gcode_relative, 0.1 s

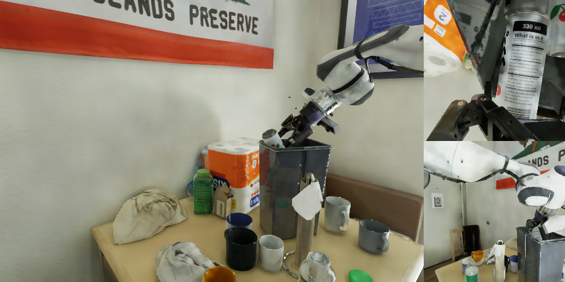R 782 -164 362, 49 50 -72, -84 48 -23, 68. Camera 260 569 538, 77 -60 -20, -61 -79 0

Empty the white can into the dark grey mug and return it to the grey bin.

G91 G1 X-3.7 Y0.7 Z16.8 A0.0 B0.0 C0.0 S67.2
